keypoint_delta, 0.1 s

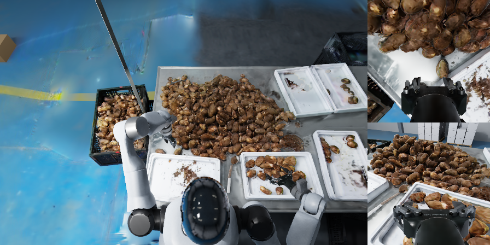R 504 1258 396, -30 58 75, 93 0 37, 102. L -116 1317 590, 8 99 -9, 76 -12 -64, 62. Camera 1402, -2 86 50, 100 2 0

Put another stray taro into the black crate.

L530498493512498499501502499
